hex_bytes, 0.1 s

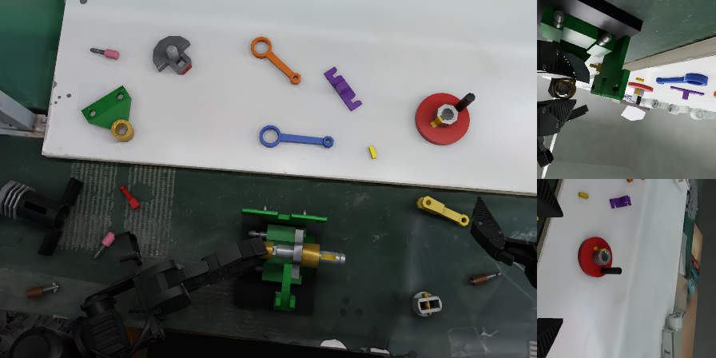R 358 777 133, -16 60 78, 98 0 20, 108. L -17 814 41, 92 11 38, 1 -97 26, 26. Camera 893, 0 98 19, 100 0 0

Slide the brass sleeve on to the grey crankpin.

8008008008008008000007FD7F8816800800800FFF
